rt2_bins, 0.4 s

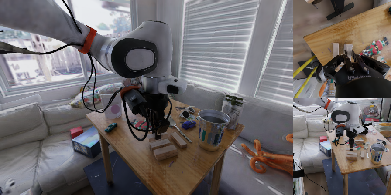R 493 -125 54, 1 0 -100, 40 92 1, 23. Camera 203 -382 355, 64 67 -38, 71 -70 -3

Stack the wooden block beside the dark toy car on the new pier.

0 128 127 120 129 128 127 255
